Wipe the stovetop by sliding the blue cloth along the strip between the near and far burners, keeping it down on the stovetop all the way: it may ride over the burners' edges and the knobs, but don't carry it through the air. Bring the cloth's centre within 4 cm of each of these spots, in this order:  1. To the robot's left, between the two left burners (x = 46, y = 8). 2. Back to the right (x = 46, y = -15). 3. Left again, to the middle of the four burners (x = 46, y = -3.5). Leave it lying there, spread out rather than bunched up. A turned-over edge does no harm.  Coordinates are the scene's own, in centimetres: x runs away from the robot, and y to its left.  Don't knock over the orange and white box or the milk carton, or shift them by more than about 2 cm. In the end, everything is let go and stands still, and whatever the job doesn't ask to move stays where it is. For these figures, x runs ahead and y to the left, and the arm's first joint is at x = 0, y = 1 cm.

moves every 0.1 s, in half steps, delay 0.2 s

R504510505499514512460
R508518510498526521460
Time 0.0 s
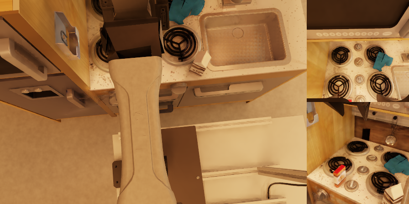C579 R491637326496571571600498509074

R513536513494538530471
R517554514489542534493
R520578513486544536506
R518596512482544538500
R520606513479546539500
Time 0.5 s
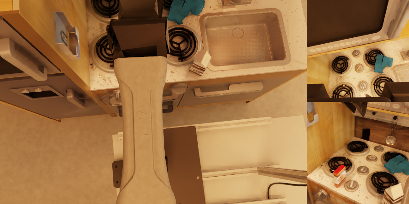C579 R493636330499566575599511492031

R519606515481546540500
R521608516482546541500
R521610516482544541500
R522612514481544543500
R522614514481544543500
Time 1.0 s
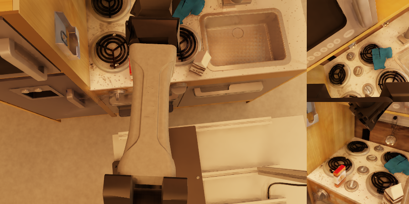C579 R499648337505568574587532464030

R520616513481544543500
R520614513481544543500
R518614512481544543500
R519612511483544544500
R517610507483544544500
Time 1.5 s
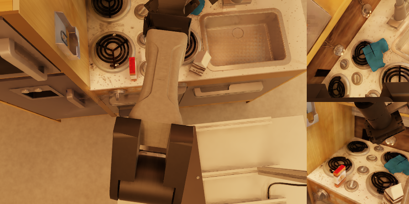C579 R505662345509571570564549441030

R515608503483544544500
R513602502484544542500
R509596497483542539500
R506582492485534533500
R505574489484530531500
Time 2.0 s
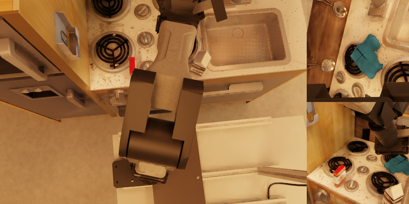C579 R510675351511574566533560427030

R505566489487528527500
R505564489487526527500
R502556489489522524500
R502554489489522524500
R501552491489522524500
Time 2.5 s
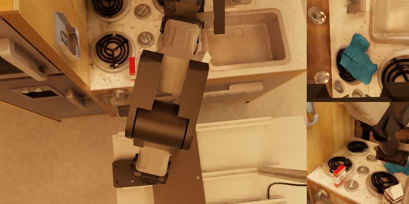C579 R512682353511578562510561421030

R501552491489524524500
R503548492490524522500
R503540492492518516500
R501536491492510512500
R501534488492506509500
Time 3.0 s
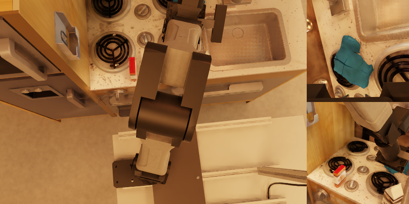C579 R512686354510580559493560420030

R499534487491504506500
R499534487491502506500
R499534487491502506500
R499528487492502504500
R499516490
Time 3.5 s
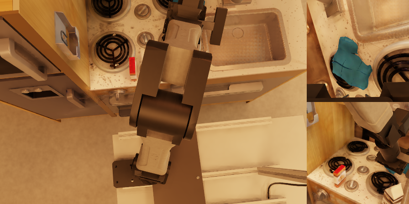C579 R513687354510581558488559420030

R497510493
R497508493
R497508493
R497506493
R497506493
R499506494
R499506494
R499504494
R499504494
hold
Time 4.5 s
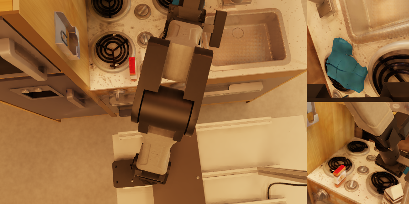C579 R513690353509582556487557419030

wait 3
R496508502
R492516504
R493526507
R498528511
R498518511
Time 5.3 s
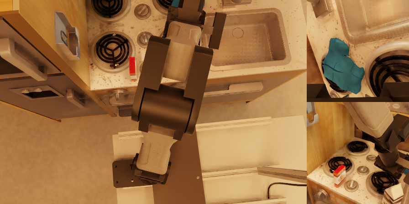C579 R512692352509583555487556418030

R498512513
R499514516
R500514514
R499512519
R502510523
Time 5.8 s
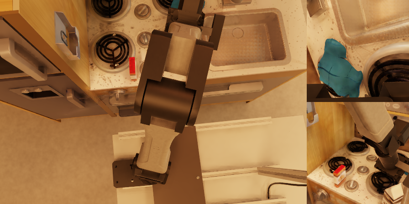C579 R512695354508582556486557419029

R501510520
R502506516
R501502513
R501502513501498496491
R501500513501498496491
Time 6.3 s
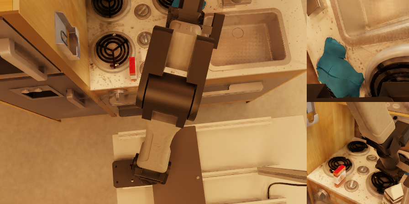C579 R512696355508583556485556419029

R501496513501500496487
R502486516503500495493
R499486512503498495486
R499484512504498498491
R501484510504498498492
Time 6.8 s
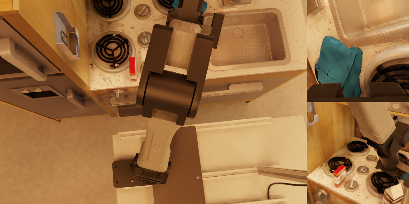C579 R513697355509583555485555418008

R501482510504498498492
R499482509504498498492
R501482510
R501482510
R501482510
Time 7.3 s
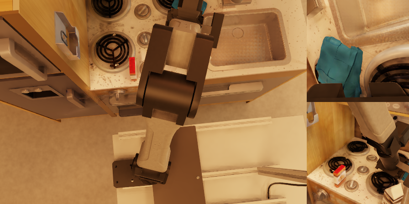C579 R513697355509584554486555418007

R501482510
R501482510
R499484509
R498486506
R499488504
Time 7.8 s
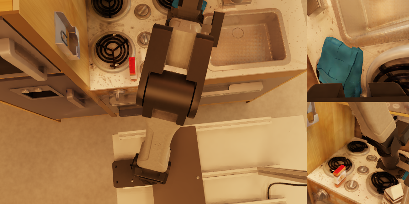C579 R513697356509583555486556418007

R501490503
R501490503
R501490503
R501490503
R501492503
R502496501
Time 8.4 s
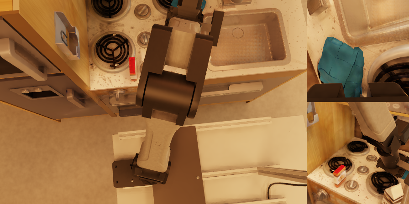C579 R512696356509583555487556418007

hold
hold
hold
R487494498497488501493
R473486497496476502493
R461476493494464501493
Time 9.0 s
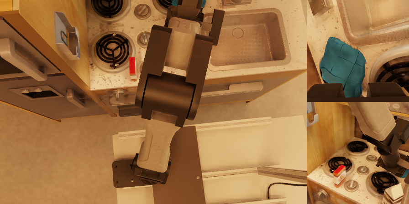C579 R513695356509583556487556418007

R452468492494456501493
R456466483494454501493
R463470476494452501493
R478484464493458500493
R488494461493462500493
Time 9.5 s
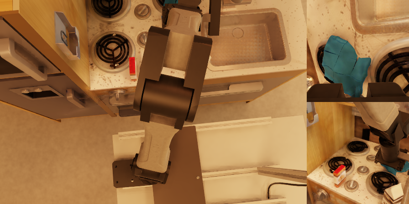C579 R507691353498587550504550413007

R494498469496474502493
R499502476499482502493
R504504476499488502493
R506510470496490502493
R504514469496492502493
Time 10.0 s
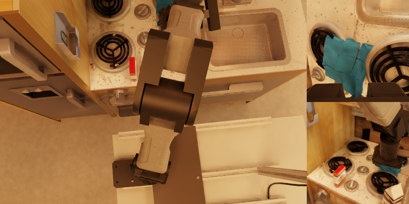C579 R504690348490589545521546414007

R502520465493494503493
R501522462492496504493
R501522462492498504493
R501520462492500504493
R502516465492500504493
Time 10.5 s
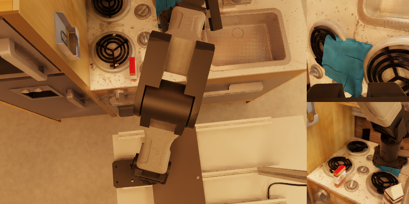C579 R505690346489589545525546415007

R502514468493500503493
R502512472495502504493
R501514474494502506493
R501516477494502506493
R501516477494502506493
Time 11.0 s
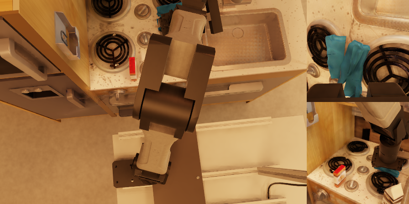C579 R505691344489589544526545415007

R501516477494500506493
R499512483495500504493
R497506491
R497504493
R499504494
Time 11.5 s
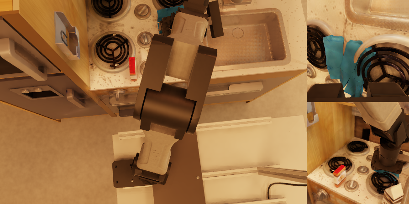C579 R505692342488590542524544414007

R499502497
hold
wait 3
R499490504500504500493
R500480507500508500493
R500470514501512498493
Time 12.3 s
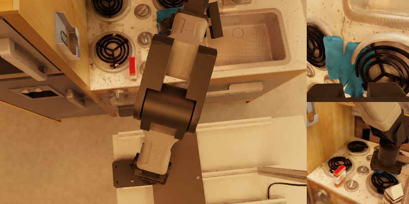C579 R505692341487590541524543413007

R502462526504516498493
R503464538505518496493
R501464549505518496493
R492470555508516496493
R485476555507514497493
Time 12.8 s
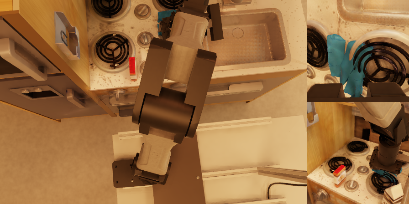C579 R505690340488591539519541411007

R475486548505512496493
R472490546504512498493
R474498535502510497493
R478500529502508497493
R482502527502506497493
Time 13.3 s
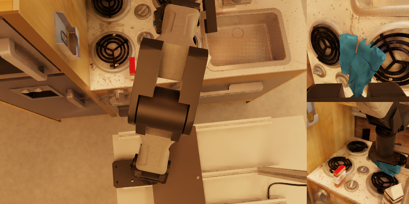C579 R501686346491590542515543411007

R482502524502506497493
R482500524
R480500523
R480500523
R484500521
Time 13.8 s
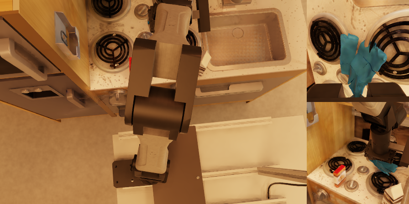C579 R497686347492591541513542410007

R488500521
R494500520
R495500518
R492500519
R494500520
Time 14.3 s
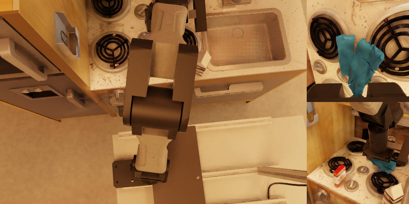C579 R495686347493591541512542410007

R494500516
R498502513
R502504508
R502506504
R500504500
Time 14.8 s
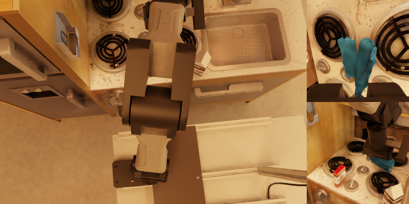C579 R494686349494590543512544411007

hold
hold
hold
R478500497
R456502494
R430502489
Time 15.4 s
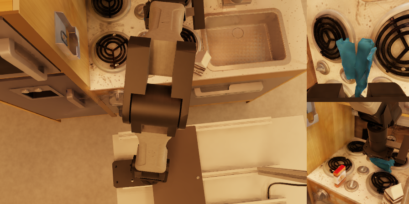C579 R495686349494590543512543411007

R420502483
R440504479
R443506477497506501493
R441504477497506501493
R448502477497506501493
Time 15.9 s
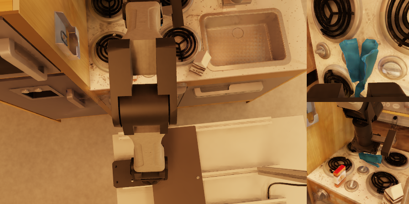C579 R480686350493590544515544411007

R442500476
R439500476497506501493
R450500478498506499493
R457500481
R471500486498506499493
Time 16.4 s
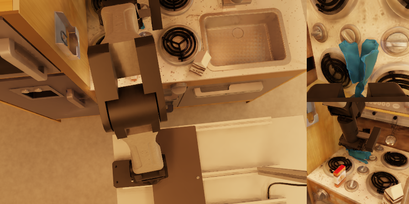C579 R466686348493590543515544411007

R502500489498506499493
R529500493
R563500499
R588500498
R583500495
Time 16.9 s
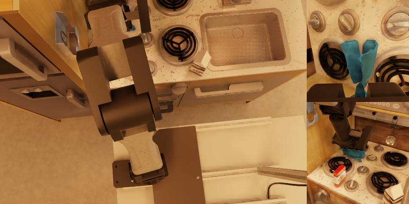C579 R461686347494590544513544411007

R579500490
R577500486496492502493
R564500483498492503493
R573500484499492502493
R575500485496490502493
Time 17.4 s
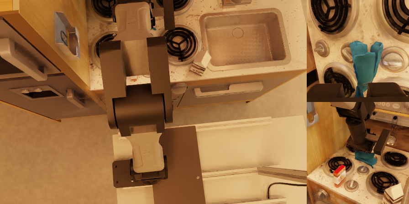C579 R478687350497590544510544411007

R566500484498490503493
R570498489499492502493
R571498494499490502493
R564498497499492502493
R570500499499492502493
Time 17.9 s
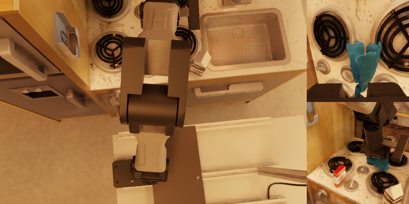C579 R494687350496590543510544410007

R572502497498492503493
R564502497498492503493
R555500496501492503493
R547500495501490503493
R510500492499492504493
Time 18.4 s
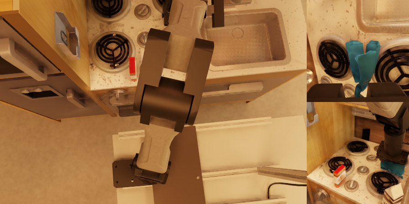C579 R509686352497590543509543410007

R481502489498494503493
R446502483498494503493
R418502482498494503493
R422502477
R426496474
